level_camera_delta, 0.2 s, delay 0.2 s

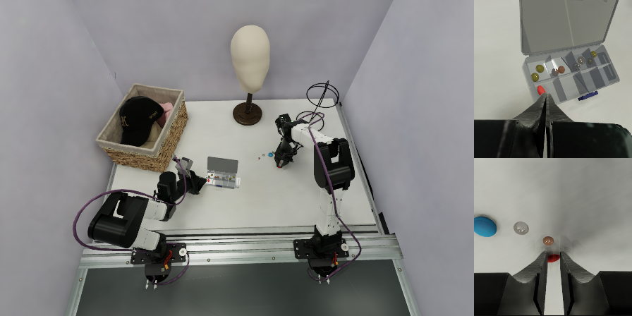R 198 931 544, 4 99 11, 87 2 -48, 14. L -142 905 451, 59 32 74, 80 -37 -47, 0. Camera 945, 0 85 53, 100 0 0

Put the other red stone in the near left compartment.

R491460491499502501486 L495514493493499502500
